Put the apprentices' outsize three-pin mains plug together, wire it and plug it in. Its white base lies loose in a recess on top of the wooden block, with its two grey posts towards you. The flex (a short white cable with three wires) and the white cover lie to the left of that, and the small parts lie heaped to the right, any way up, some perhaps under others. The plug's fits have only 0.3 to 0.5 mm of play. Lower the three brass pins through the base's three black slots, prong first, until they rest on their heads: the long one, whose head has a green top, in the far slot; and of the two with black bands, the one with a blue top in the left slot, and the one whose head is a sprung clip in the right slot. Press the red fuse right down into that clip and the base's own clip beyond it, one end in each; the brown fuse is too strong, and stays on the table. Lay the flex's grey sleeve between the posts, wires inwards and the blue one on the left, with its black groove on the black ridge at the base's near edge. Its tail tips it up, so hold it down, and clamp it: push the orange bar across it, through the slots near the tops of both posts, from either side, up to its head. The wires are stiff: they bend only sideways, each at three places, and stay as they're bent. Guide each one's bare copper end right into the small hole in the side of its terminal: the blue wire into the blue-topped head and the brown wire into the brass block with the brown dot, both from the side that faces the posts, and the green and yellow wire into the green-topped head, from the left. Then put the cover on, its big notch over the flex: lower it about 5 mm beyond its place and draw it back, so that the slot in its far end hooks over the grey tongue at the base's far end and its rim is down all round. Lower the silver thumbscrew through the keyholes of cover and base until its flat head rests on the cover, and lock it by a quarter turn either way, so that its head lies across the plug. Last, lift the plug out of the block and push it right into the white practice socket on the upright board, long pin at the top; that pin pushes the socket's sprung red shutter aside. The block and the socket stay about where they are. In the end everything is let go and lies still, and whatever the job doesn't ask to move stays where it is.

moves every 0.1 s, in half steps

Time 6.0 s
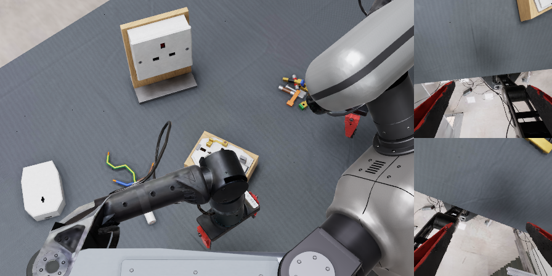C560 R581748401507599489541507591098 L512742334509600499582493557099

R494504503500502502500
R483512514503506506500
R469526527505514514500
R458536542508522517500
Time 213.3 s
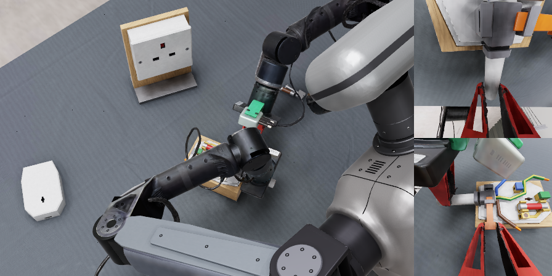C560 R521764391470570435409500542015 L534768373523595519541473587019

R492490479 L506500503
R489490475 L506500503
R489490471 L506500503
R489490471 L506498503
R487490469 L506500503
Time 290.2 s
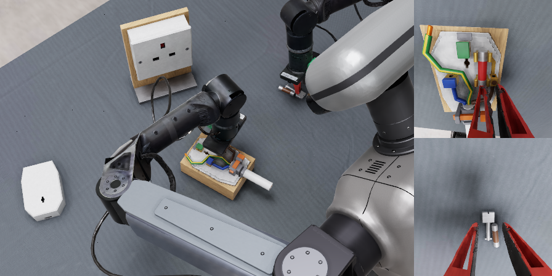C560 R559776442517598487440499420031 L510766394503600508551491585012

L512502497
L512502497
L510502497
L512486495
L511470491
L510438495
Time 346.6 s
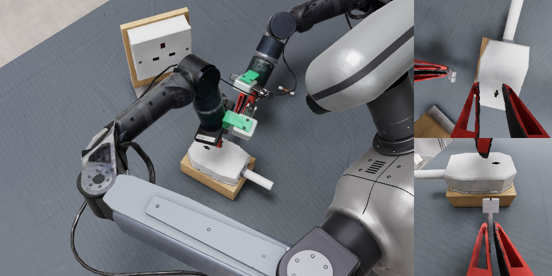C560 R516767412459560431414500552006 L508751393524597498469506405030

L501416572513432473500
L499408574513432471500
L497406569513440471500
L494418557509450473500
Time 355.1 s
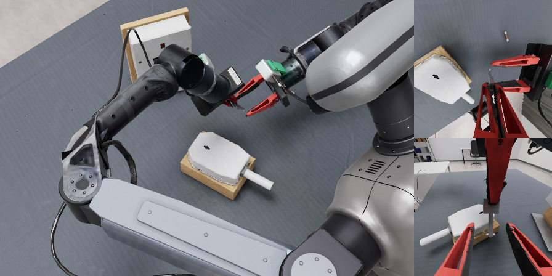C560 R516741404417533454450497587042 L514734404544586527576449539006

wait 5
R509498505
R530490517
R545482528
R541482528
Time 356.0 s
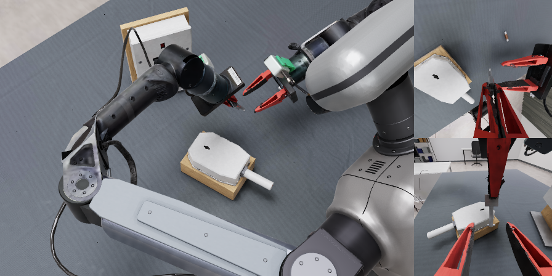C560 R522740407418533453450497586042 L514734404544586527576449539006

R522488518
R507494507
R502496500
R500496496
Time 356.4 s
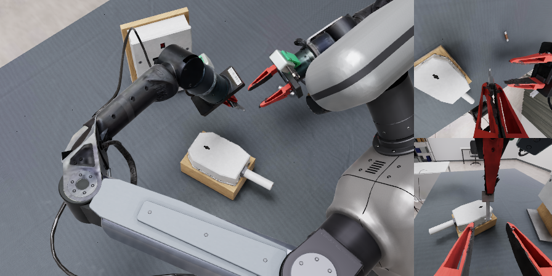C560 R524739409417533454451497587042 L514734404544586527576449539006

R500496496
R500496496
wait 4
R498502502
R495510507502500498500
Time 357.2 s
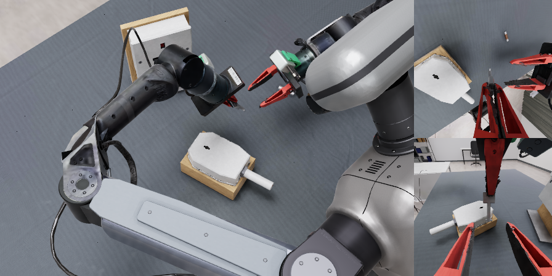C560 R524739409418533454450497587042 L514734404544586527576449539006

R491522515505500493500
R486532523509500491500
R483540528511500489500
R481546528511500487500
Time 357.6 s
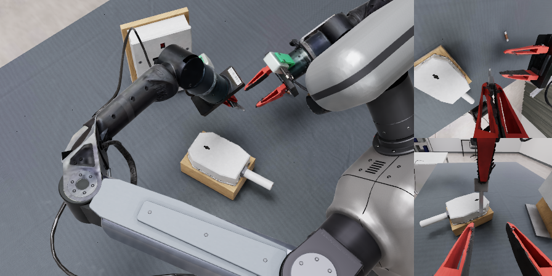C560 R522745413420541456450494586042 L514734404544586527576449539006

R481550528511498485500
R480552526511494485500
R482550524510490483500
R484550520508488483500
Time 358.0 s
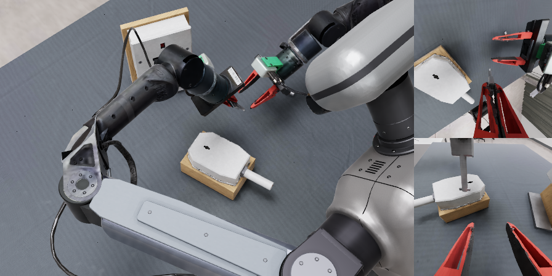C560 R520755418428553456444493583042 L514734404544586527576449539006

R483544516507486485500
R487540509505484485500
R488532503501480488500
R488522497499478490500
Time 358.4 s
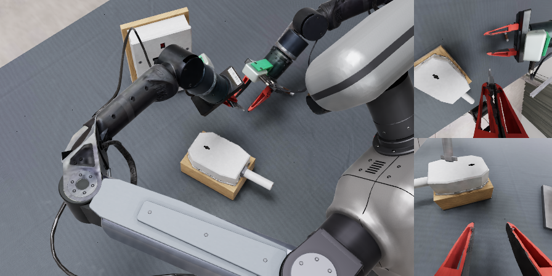C560 R518762420439560449433496574042 L514734404544586527576449539006

R485514493495480492500
R485504487494478497500
R484498485492478499500
R484492485490480503500
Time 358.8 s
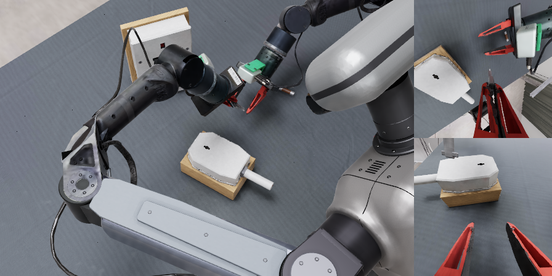C560 R517763418449559437422500563042 L514734404544586527576449539006

R484488485490482505500
R484486485490484505500
R485484487490486505500
R487484489490490505500
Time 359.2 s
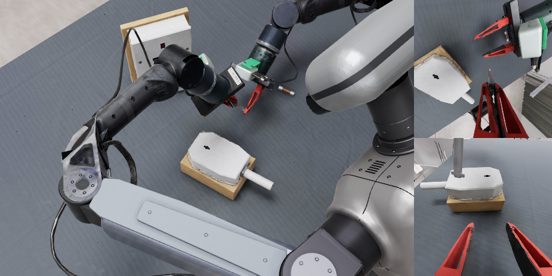C560 R515760415454552428416500554042 L514734404544586527576449539006

R489488493492492505500
R494494497496496502500
R496498500
hold
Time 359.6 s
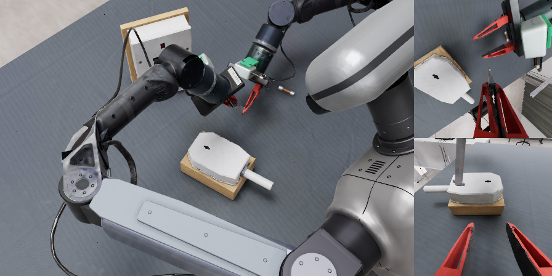C560 R514759415455550426415500552042 L514734404544586527576449539006

hold
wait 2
L498504498498498500494
L493510491490492503494
L488520481481484510494
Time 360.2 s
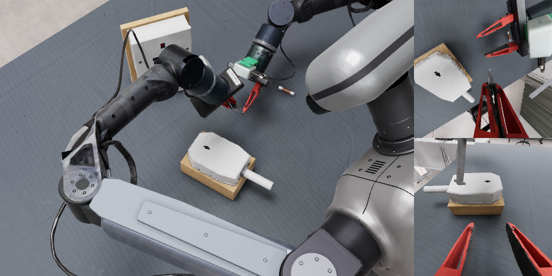C560 R514759415455550426415500552042 L513735403541588525575452546006

L482530476475480515494
L479532472472476519494
L477532468470472521494
L473528469472470525494
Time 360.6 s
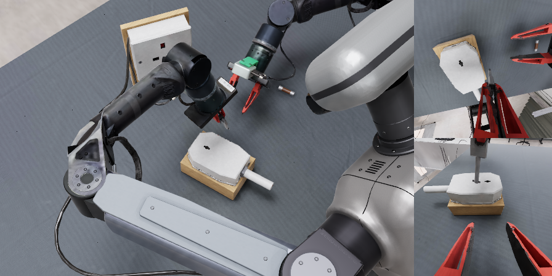C560 R514759415455550426415500552042 L507741397524596512568474569006

L471524471476468526494
L471520475480470526494
L474514478484474524494
L480508484488480519494
